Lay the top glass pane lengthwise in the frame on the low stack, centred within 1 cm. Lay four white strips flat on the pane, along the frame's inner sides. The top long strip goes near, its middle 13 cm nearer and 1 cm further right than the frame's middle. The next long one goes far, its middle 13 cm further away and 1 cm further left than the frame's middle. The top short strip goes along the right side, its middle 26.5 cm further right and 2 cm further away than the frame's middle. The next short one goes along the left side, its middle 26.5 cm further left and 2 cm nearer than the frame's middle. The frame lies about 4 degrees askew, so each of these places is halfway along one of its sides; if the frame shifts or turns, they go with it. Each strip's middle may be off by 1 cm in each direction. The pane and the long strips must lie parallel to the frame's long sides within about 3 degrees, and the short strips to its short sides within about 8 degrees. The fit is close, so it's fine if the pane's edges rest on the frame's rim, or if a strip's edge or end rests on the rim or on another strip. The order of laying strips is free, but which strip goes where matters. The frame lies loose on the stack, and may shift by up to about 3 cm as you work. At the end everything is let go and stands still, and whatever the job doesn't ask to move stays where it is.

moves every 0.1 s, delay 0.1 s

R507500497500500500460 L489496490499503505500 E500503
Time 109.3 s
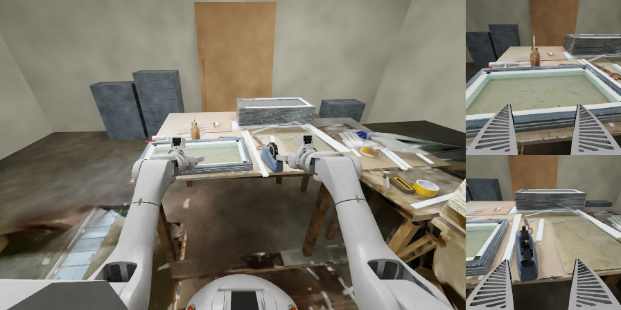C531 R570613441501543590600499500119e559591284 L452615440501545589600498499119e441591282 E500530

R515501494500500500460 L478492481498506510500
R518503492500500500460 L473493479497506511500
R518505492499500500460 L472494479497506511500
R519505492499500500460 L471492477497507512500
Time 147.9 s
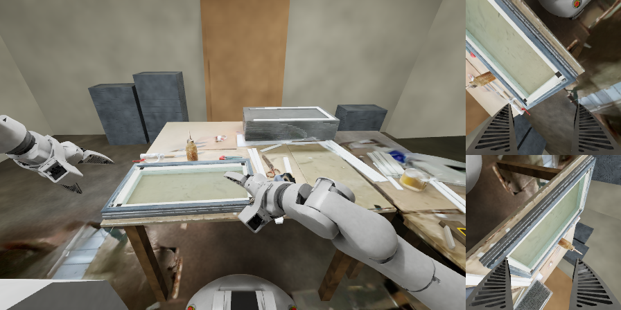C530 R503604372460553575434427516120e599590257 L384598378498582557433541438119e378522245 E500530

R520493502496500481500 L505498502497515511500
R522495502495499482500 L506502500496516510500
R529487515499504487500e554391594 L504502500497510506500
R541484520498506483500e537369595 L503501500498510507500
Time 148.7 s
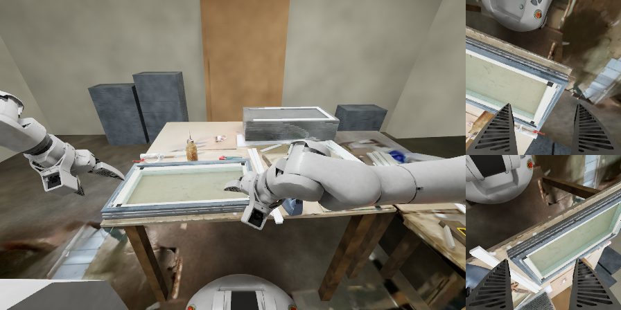C530 R508610365477577560411459519120e611550299 L388605375498588547408516465119e380517256 E500530

R553479521490500478500e496419524 L506479513501516508500
R531478518494497486500 L505482511501514507500
R518490510494496491500 L504481511502511506500e499511512
R511497504496499495500e497477503 L503487508502506503500e498516508
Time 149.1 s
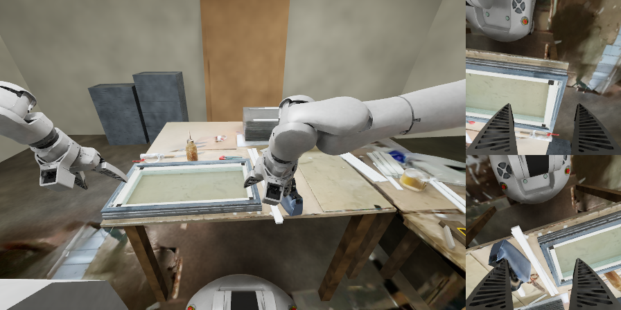C530 R525606368497588547403486520120e610524309 L390603377498589545401506485119e380518263 E500530

R509497504497499497500e497475502 L505497504500505502500
R509495505497499497500 L502500501499505503500
R510496505497499497500 L501497502499505503500
R509499502497499497500e496480502 L501498501499505503500
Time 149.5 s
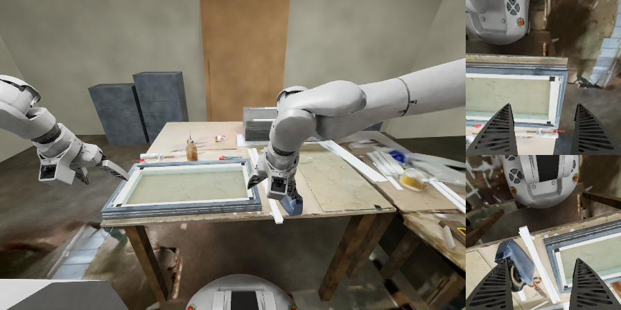C530 R528607368500591541402492518120e609516310 L391601378499590544400503492119e379522265 E500530

R509499502497499497500e494475502 L500497502500505503500
R508494506498499496500 L501500501500505503500
R508496505497499497500 L502501500499505502500
R506499502 L501500500499503501500
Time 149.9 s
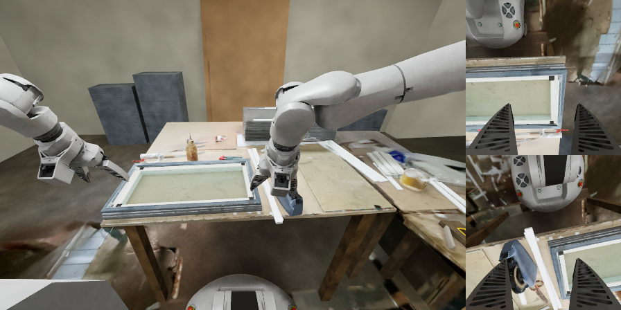C530 R530607368502593536401496516120e608510310 L392602378499590544400500498119e380522267 E500530

R504498503e497489500 L497494502
R502498502e497490500 L498498500
R502496505
R502498504
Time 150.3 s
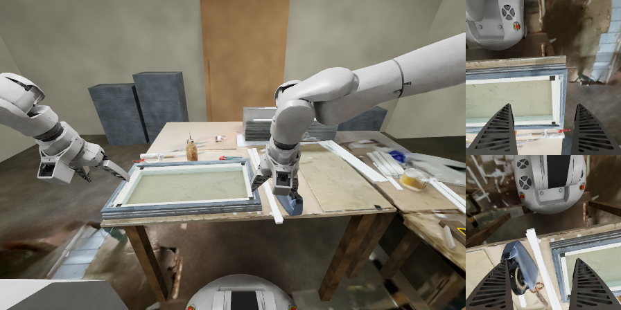C530 R531607368503594534401498515120e607507310 L392601379499590544400499500119e380521268 E500530

R503498503
R502499502
R501499502
hold
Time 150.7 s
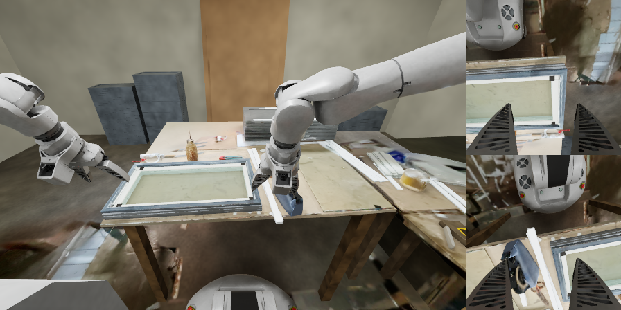C530 R531607368503594535401498516120e607507310 L392601379499590544400499500119e380521268 E500530

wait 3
B506499502
B510498504
B515496505
B518495506
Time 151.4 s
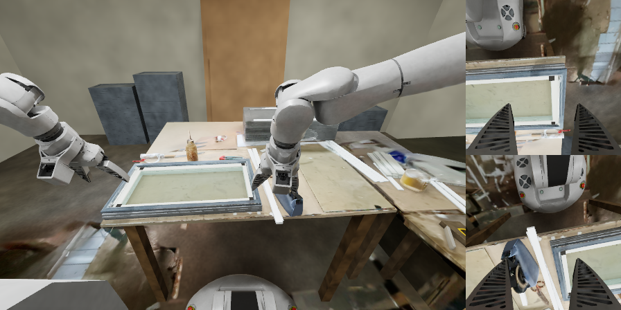C530 R531607369503594535401498516120e607507311 L392601379499590543400499500119e380521268 E500530

B520494506
B520493507
B520493507
B520492507
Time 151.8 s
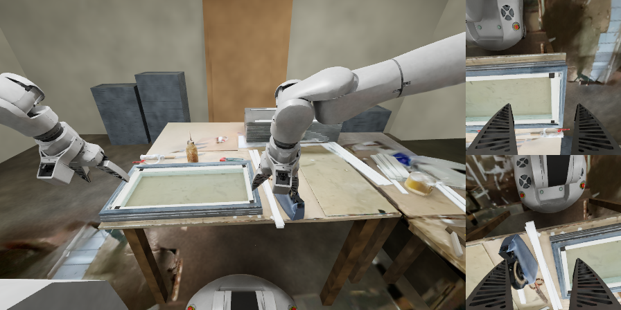C531 R531611373503594535401498515120e607511315 L391605382499590543400499499119e380525271 E500530

B520492507
B520492507
B521492507
B521492507
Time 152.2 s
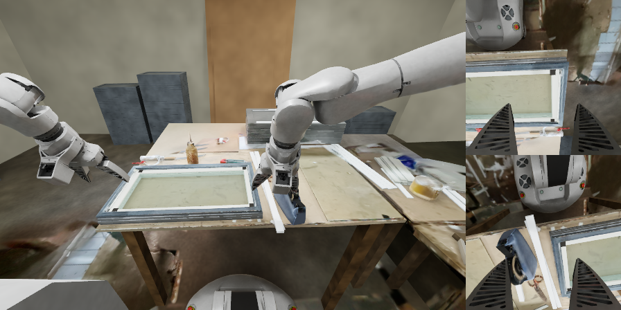C531 R533608370503594535401498516120e608509311 L393603380499590543400499500119e381522269 E500530

B521493507
B520493507
B520493507
B520492507
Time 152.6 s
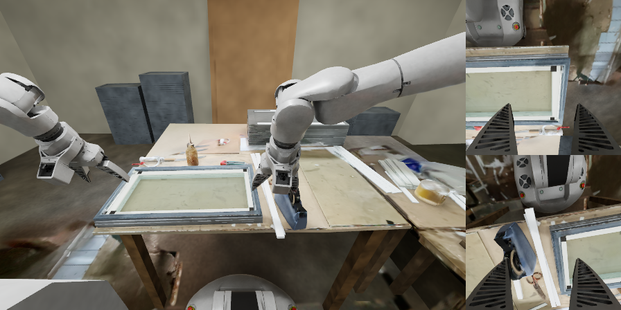C530 R534607371503594535401498515120e610508314 L394602380499590543400499499119e383521269 E500530

B520492507
B520492507
B520492507
B520492507
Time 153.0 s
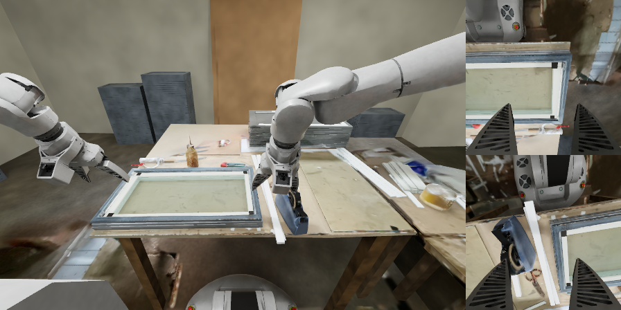C530 R536603374503594535401498515120e612503317 L396597383498590543400499499119e385517272 E500530

B520492507
B521492507
B521493507
B521493507
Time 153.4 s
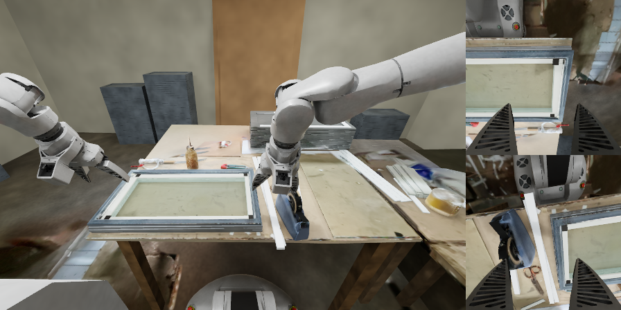C531 R532609371503594535401498515120e608509313 L392603379498590543400499499119e382522268 E500530

B520493507
B520492507
B520492507
B520492507
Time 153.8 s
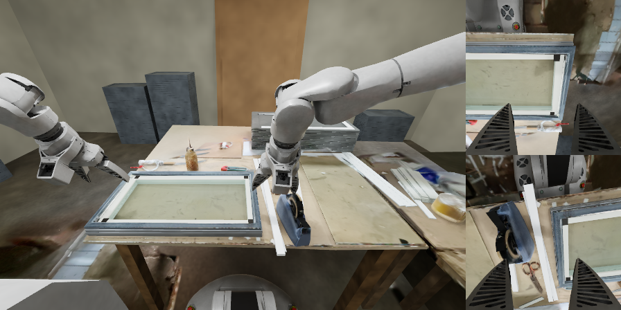C530 R533604373503594535401498515120e609504315 L393598382499590543400499499119e382518271 E500530

B520492507
B520492507
B520492507
B520492507
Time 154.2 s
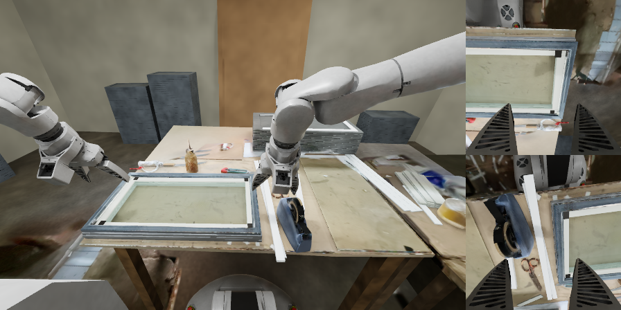C531 R535606368503594535401498515120e611506310 L395600377499590543400499499119e384519266 E500530

B520492507
B520492507
B520493507
B520493507
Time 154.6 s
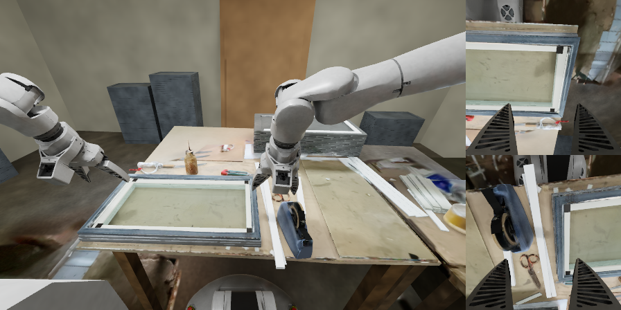C531 R532607370503594535401498515120e608508312 L392602379499590543400499499119e381521268 E500530

B521493507
B521492507
B521492507
B520492507
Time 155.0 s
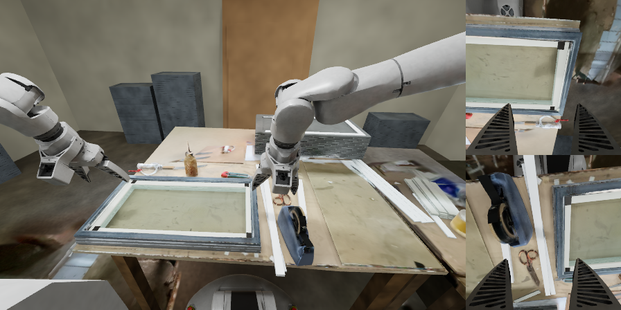C531 R531608372503594535401498515120e607508314 L391602381499590543400499499119e380521270 E500530

B520492507
B520492507
B520492507
B520492507
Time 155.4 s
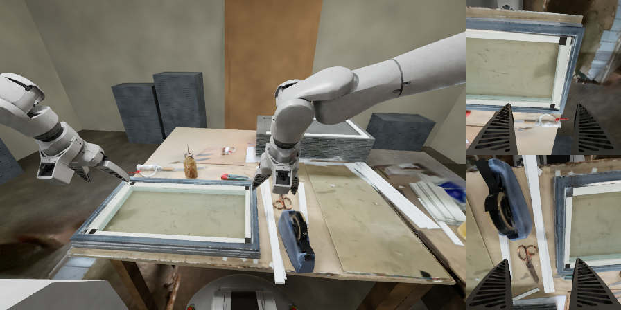C530 R528607368503594535401498516120e604507309 L389601378499590543400499500119e377520267 E500530

B520492507
B520492507
B520492507
B520492507
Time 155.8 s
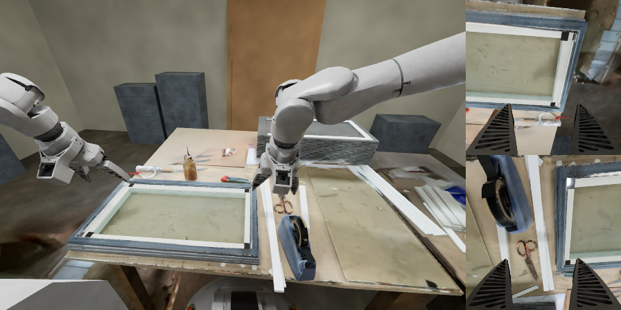C531 R530607371503594535401498515120e606508314 L390602380498590543400499499119e379521269 E500530

B520492507
B520493507
B520493507
B520493507
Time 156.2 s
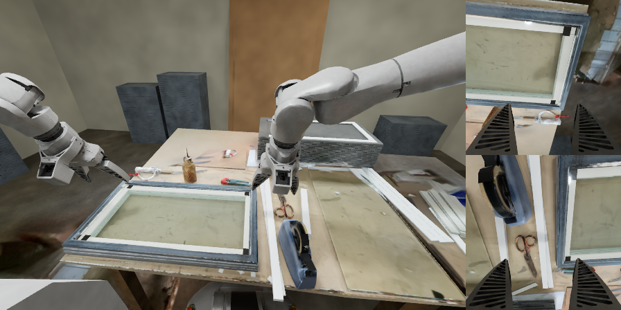C530 R531605371503594535401498516120e607505313 L392599381499590543400499500119e380519270 E500530

B520492507
B520492507
B520492507
B520492507
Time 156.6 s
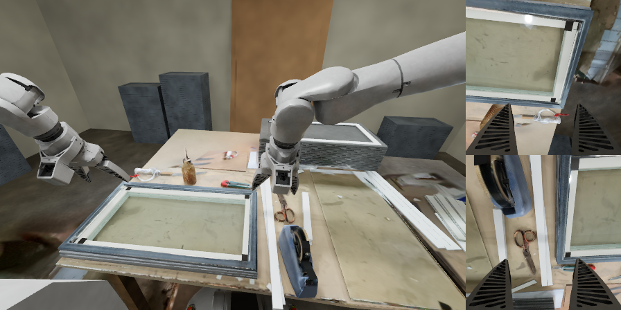C531 R532607370503594535401498516120e608508312 L392602379499590543400499500119e381521268 E500530

B520492507
B520492507
B520492507
B520492507
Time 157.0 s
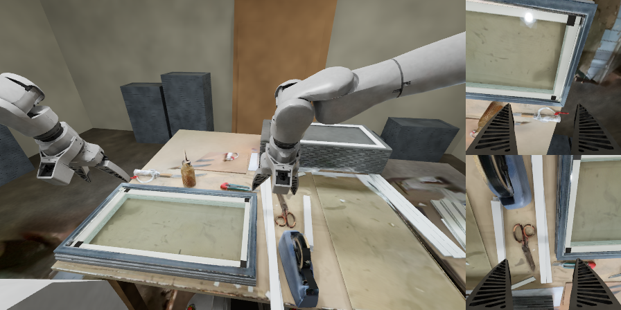C531 R530611372503594535401498516120e606511313 L391605382499590543400499500119e378525271 E500530

B520492507
B516494505
B511495503
B506497501
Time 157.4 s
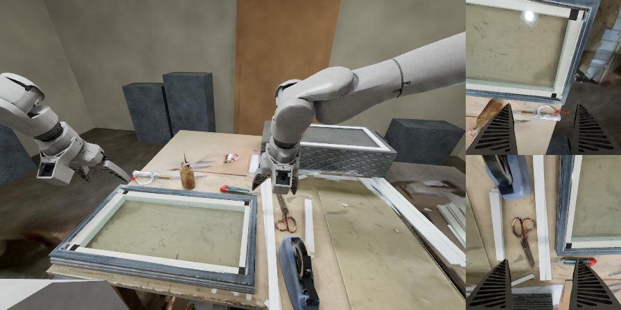C531 R531607371504594535401498517120e606507312 L391601382499590543400499501119e378521271 E500530

hold
hold
hold
hold
R500515500500500499460
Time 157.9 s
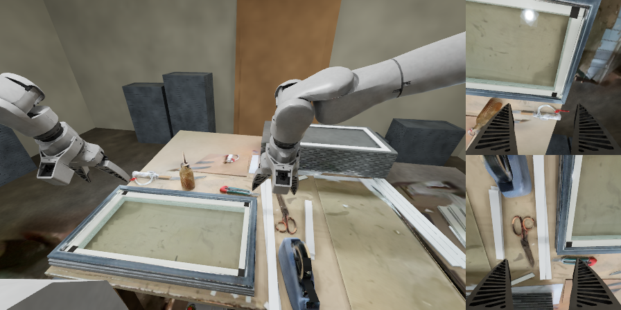C531 R531607370504594535401498517120e606508312 L391601381499590543400499501119e378521271 E500530

R500530501500500499460
R500537500500499500460
R499538500500499500460e491504506
R500539499499500499460e488503508
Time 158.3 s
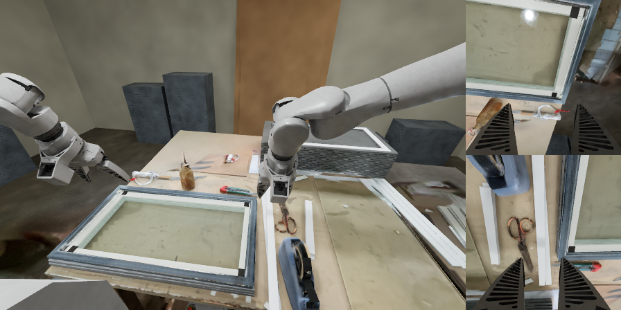C531 R531617371504593535401498516056e604511313 L391601381499590543400499501119e378521271 E500530

R498532503500500499463
R499521501500499500479
R500519498500499500495
R501520499500500500506e494503504
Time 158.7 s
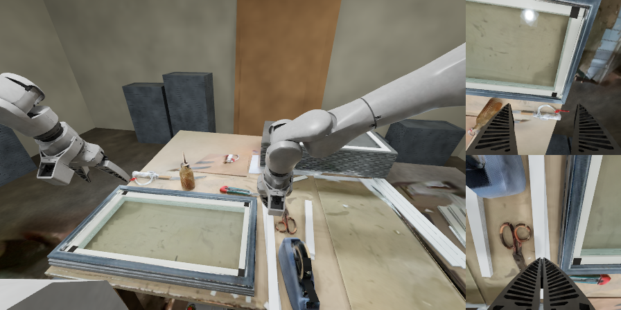C531 R530627372504593536401498516002e601513316 L391601381499590543400499501119e378521271 E500530

R501521499499500500505e492503504
R500515500
R500513499
R501512499
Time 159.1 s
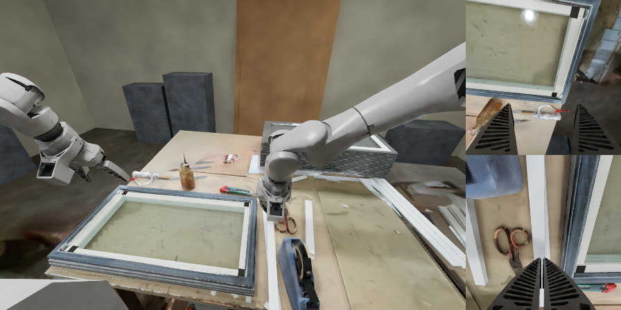C531 R530634372504594535401498516003e599515317 L391601381499590543400499501119e378521271 E500530

R501511499
R501510499
R501509499
R501508499
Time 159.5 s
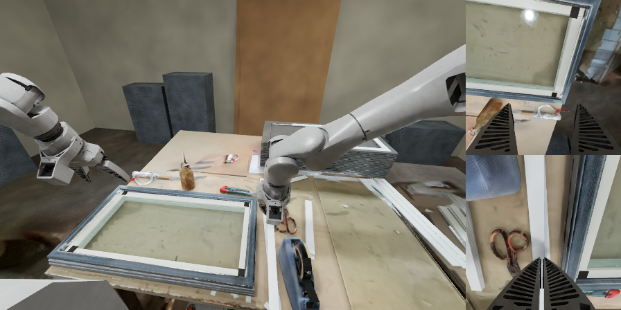C531 R530637372504594535401498516003e598516318 L391601381499590543400499501119e378521271 E500530

R501507499
R501505499
R501505499
R501504499
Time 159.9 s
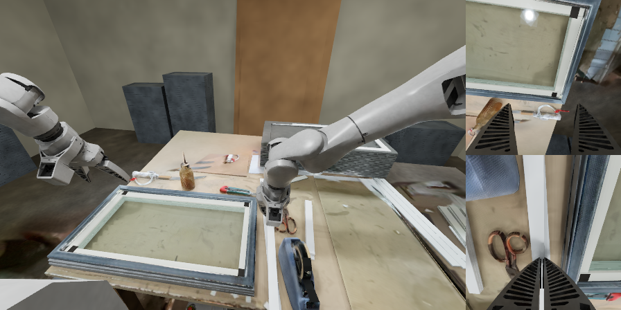C531 R530638373504594535401498516003e598517318 L391601381499590543400499501119e378521271 E500530

R501503499
R502503499
R502503499
R502503499
R502503498
R502503498
R502503498
R504499498
R506496497
R506497498
R503499498
